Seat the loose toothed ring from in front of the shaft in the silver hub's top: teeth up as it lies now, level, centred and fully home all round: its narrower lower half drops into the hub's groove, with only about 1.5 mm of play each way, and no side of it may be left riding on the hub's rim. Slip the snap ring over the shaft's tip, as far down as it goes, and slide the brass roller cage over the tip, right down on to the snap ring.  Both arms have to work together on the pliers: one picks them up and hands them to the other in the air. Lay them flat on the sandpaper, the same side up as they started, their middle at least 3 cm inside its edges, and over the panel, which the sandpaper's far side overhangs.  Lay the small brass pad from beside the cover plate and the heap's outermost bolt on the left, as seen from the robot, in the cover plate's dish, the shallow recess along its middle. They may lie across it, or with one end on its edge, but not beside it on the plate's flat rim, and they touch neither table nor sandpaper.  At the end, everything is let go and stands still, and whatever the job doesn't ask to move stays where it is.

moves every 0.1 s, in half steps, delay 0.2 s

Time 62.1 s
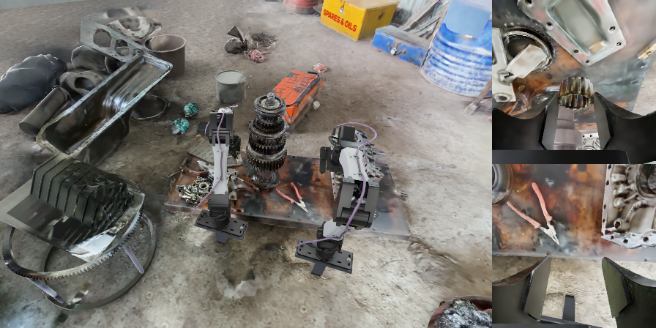C546 R591712444501581559600504493065 L490753517509600498541499591044

R468548552529492497493 L436490518497524511490
R477532545524496497500 L443490512499520511490
R477528552527496498489 L433498507501520516490
R475536558527494498489 L428502504503522522490
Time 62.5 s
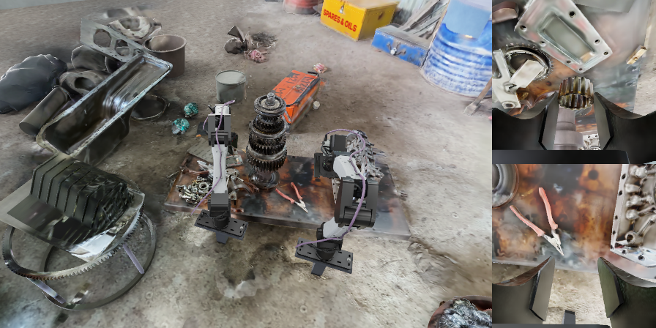C546 R585721448498576565600503499053 L484753521507600498549498587044

R467560555523492499493 L418508513508524525490
R477544545519496500500 L430506516509520522490
R474536550523496501500 L424506531513520521490
R470532558528494502500 L419510536514522523490
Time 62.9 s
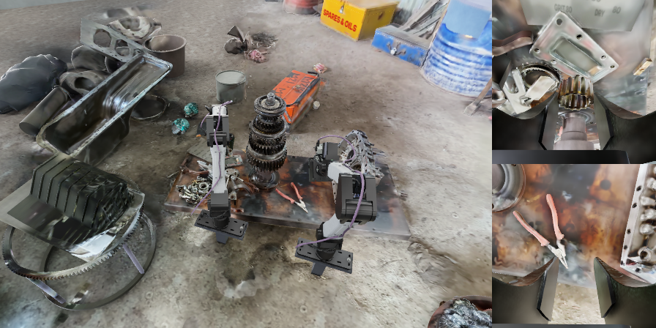C546 R581731451494574567600503505045 L478755521501600499556501583044

R461550556528490502500 L413516542514524523490
R472536545523494501500 L425508541515518520490
R471530549526494502500 L423500550516520518490
R468528556528492504500 L421498556516522518490
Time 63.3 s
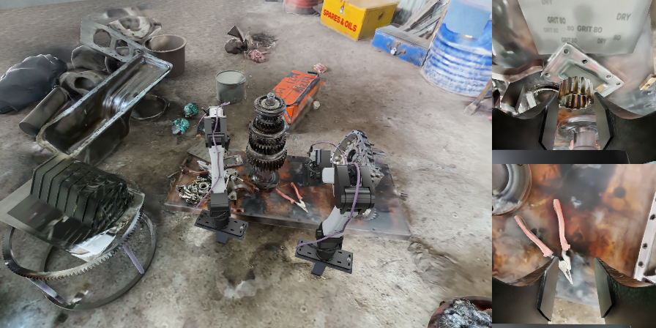C546 R576741455490570570599503510045 L471759523495600502562502578044

R463542554527490504500 L419502563516524518490
R468530539522494503500 L430500543511518515490
R478518536522496503500 L444506522504514513490
R484510535522498503500 L457506511502510512490
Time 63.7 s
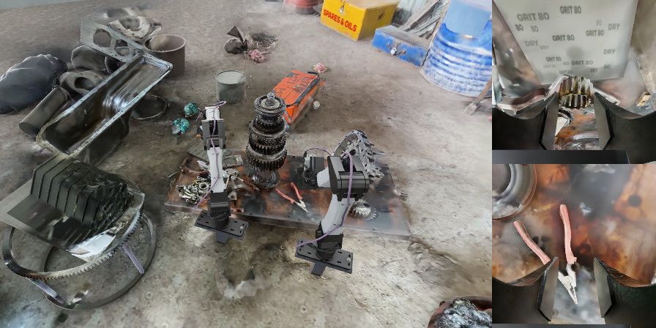C546 R572750459487566574599502515045 L463762532492599510569499572044

R486520528518498503500 L464508512504508511490
R487524519514498504500 L465508509503506510490
R487516519514498504500 L464506512504506511490
R489508518514498504500 L463510510503504510490
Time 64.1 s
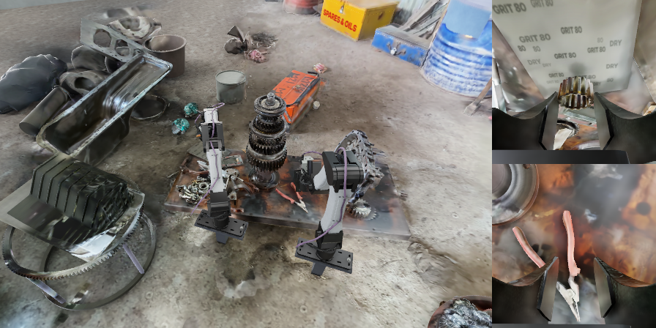C546 R571754462486563576599502517045 L462764532491599510571500570044

R490506514511498503500 L462510512503504510490
R489508512509498503500 L462504518507504510490
R488512508508498504500 L462504518507504510490
R487514506508498504500 L464502518507502510490
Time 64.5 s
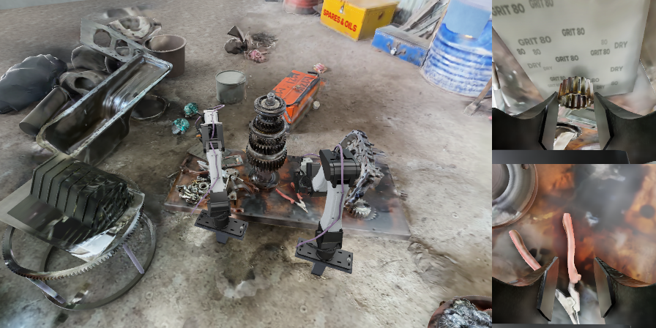C546 R571757463486561578599501517045 L461767532491599508572501569044

R487508506508498504500 L465500515506502511490
R489502506508498504500 L466500513505502509490
R491496505508498504500 L464494513505502509490
R490498503505498503500 L466494513505502509490
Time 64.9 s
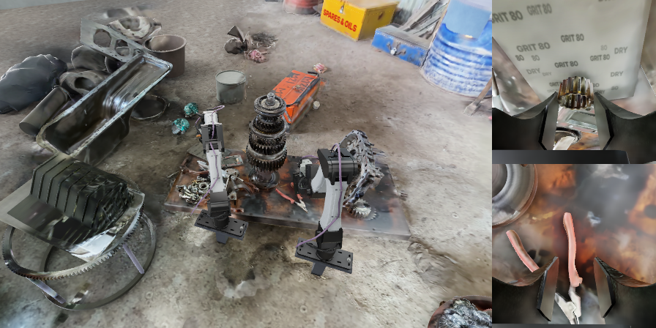C546 R570759464485560579599501517045 L461768532491599509573500569044

R492500501 L466494513505502509490
R492500501 L466494513505500509490
R492500501 L468494510505500509490
R494500500 L475496506502500508490
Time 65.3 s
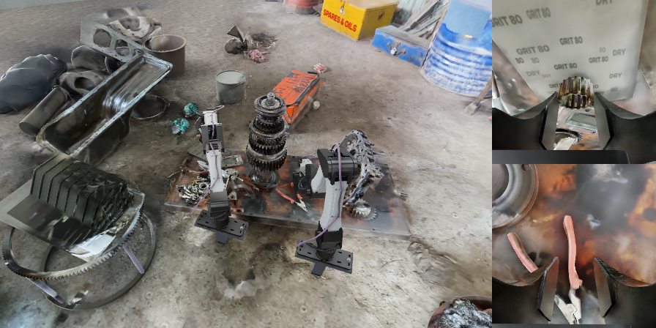C546 R570758464485559580598501517045 L460768533490599510573500568044

R494500500 L486496502502500506490
L492496502
L499498503
hold
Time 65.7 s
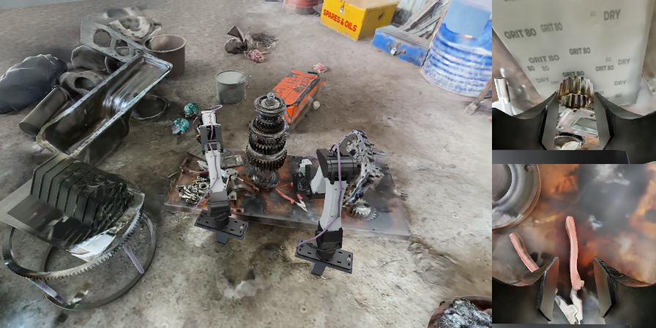C546 R569758464484558580598502518045 L457768533488599511573502568044

hold
hold
hold
hold
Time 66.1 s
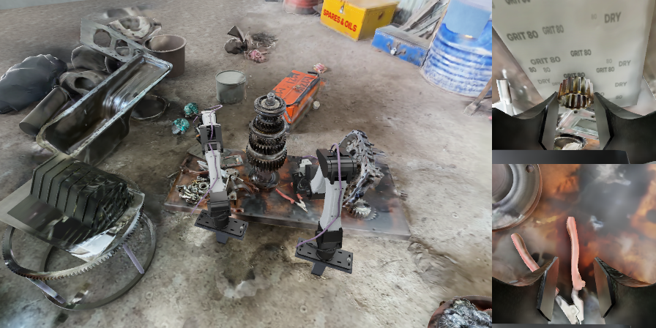C546 R569758464484558580598502518045 L456768534487599511573502568044

L503496501
L503496501
L503496501
L503496501
L503496501500500500531
L503496501500500500531
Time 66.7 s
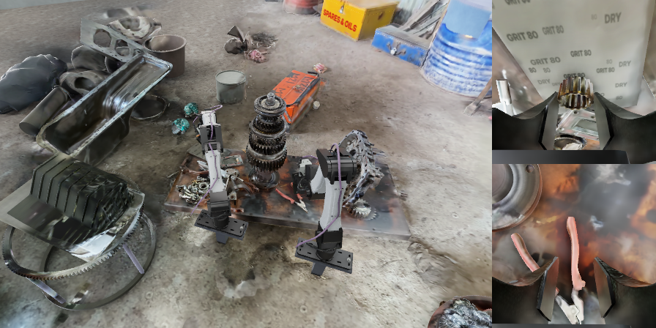C546 R569758464484558580598502518045 L456768534487598511573502568044

L504496499499500498524
L504496499
L506496498
L506496498
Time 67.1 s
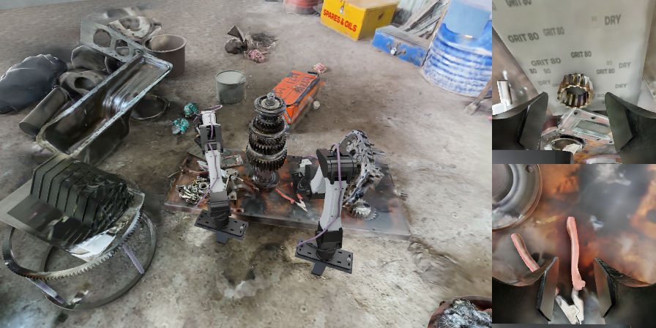C546 R569758464484558580598502518045 L456768534486598512573502568074

L504496501
L504468501
L503438503
L504432499508502504500
L504444492509502510500
L504476480516504518500
L494472514539506530500
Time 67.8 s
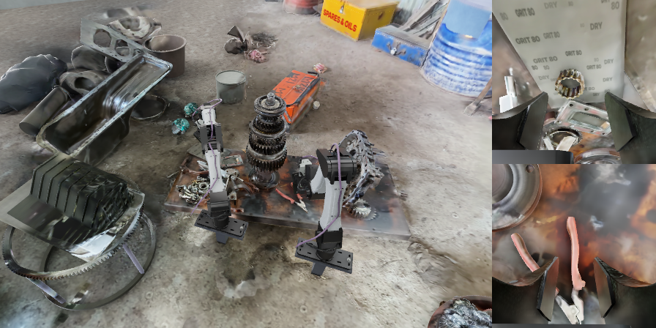C546 R569758464484558580598502518045 L456761532486598512573502568074

L493466538554510537500
L490458562564512543500
L486458569566512544500
L483462564566510544500
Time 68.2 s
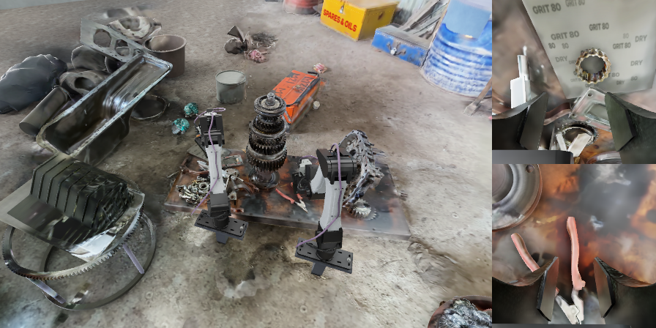C546 R569758464484558580598502518045 L457762526475594522575505566074

L481460559564508543500
L483454558564508543500
L483446560566508544500
L485440559568508543500
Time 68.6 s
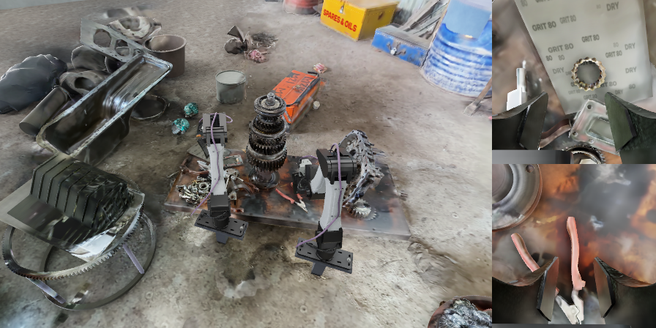C546 R569758464484558580598502518045 L456765527461582542578505562074

R501522496500500500491 L488450554560506538500
R499540492500498500491 L487456552553504529500
R498544492500498500494 L489460550545502523500
R497524505506498500500 L493484536533500517500
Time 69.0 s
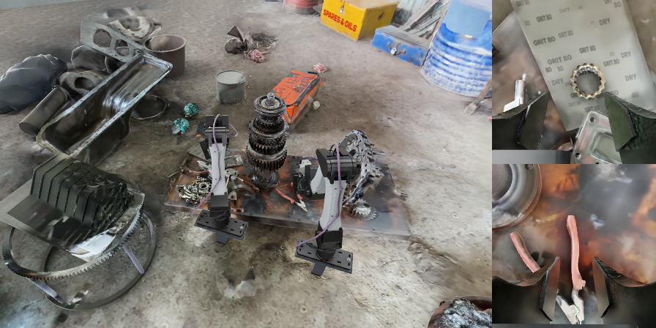C546 R569764461484562577598503518036 L454764531452562562581504559074

R498500520515498501500 L496508520520500510500
R497494524515498501500 L501528508511500507500
R498494520513498500500 L502532499506500506500
R500494519511498501500 L502530499506500505500
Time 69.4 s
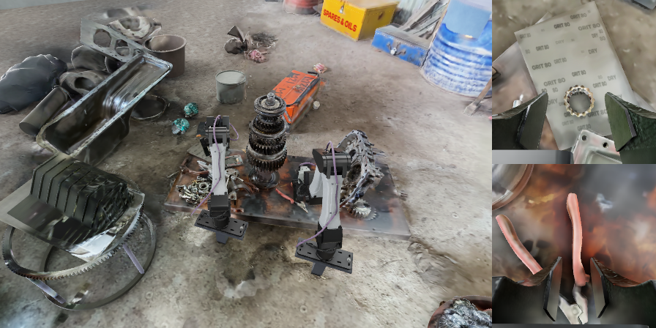C546 R569769460484562577598503518036 L453763535450554567581501559074

R500494519511498501500 L502526499506500505500
R500498519511498501500 L504528499506500505500
R499498517510500499500 L504528499504500505500
R501496516508500499500 L504522499504500505500
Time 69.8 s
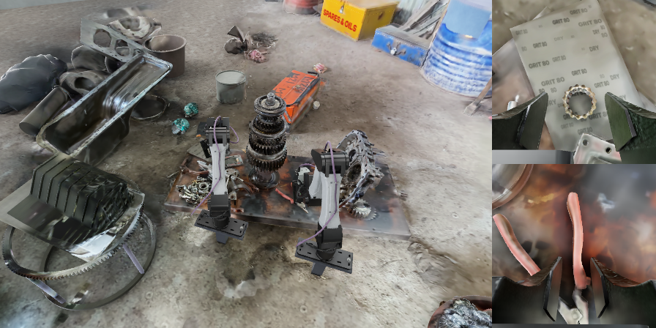C546 R569770461483561578598503519036 L453766535450554568581501559074

R502496512 L504516499504500505500
R503496510 L503508501506500505500
R503496510 L503508501506500505500
R503498510 L503508501506500505500
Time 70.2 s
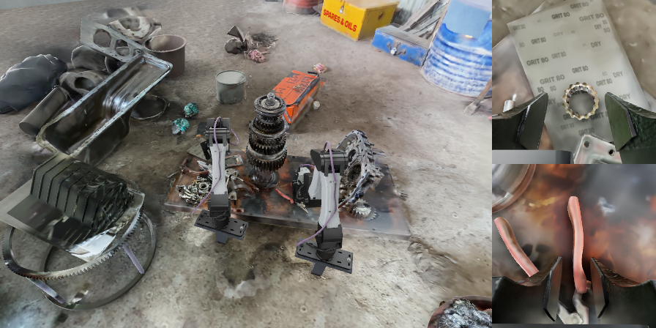C546 R569770462483559579598503519036 L453768535449554567581501559074

R503498510 L502510499
R503498510 L503510497
R502498508 L503506497
R502498506
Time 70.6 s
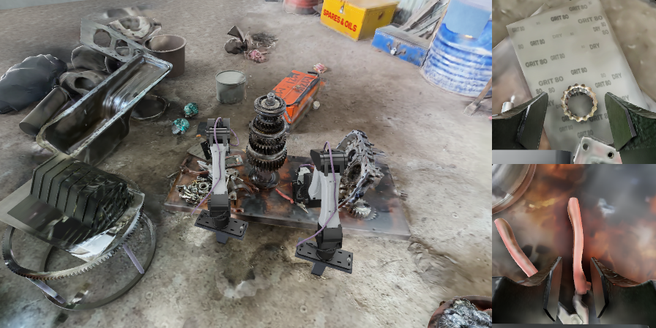C546 R569770462483558580598503519036 L454769535449552568581502559074

R501498504
R503498503
R503498503
L499502498
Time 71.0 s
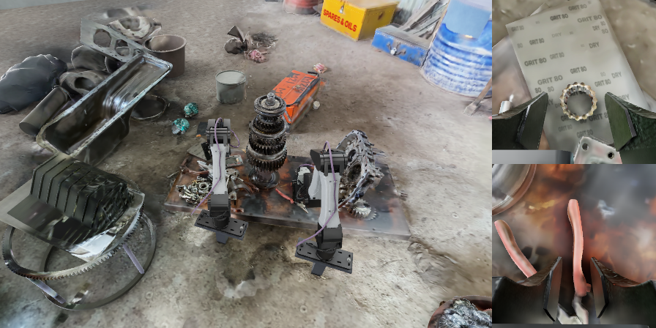C546 R569770463483558580598503519036 L454769535448551569581501559074

hold
hold
R500498500500500500464 L499502498497500499460
R500498500500500500464 L499502498497500499460
R500498500500500500482 L499502498497500499471
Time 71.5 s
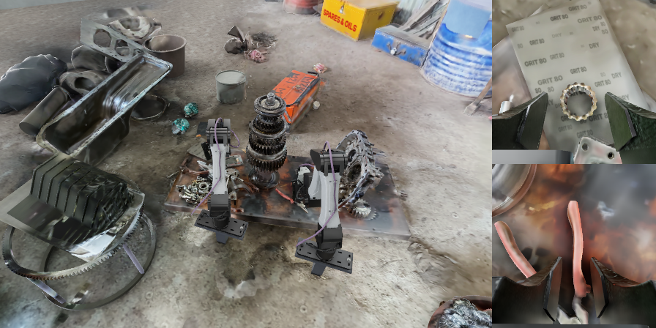C546 R569770463483558580598502519018 L454769535448551569581501559059

R500500500500500500487 L499502498497500499486
R500500500500500500487 L499502498497500499486
R500500500500500500487 L499502498497500499486
L499472498
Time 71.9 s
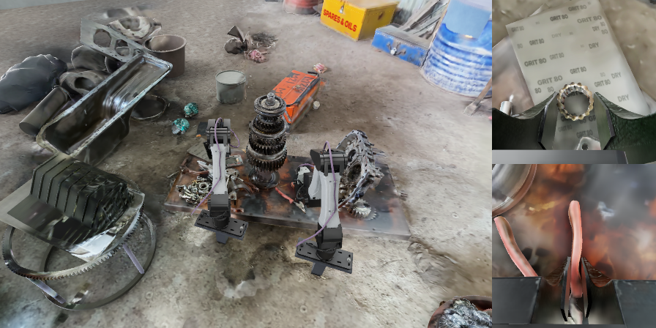C546 R569770463483558580598503519013 L454769535448551569581501559045

L499442498
L501438497
L506410498
L510386505508504499490
L511374507510506499490
L521366506513512500490
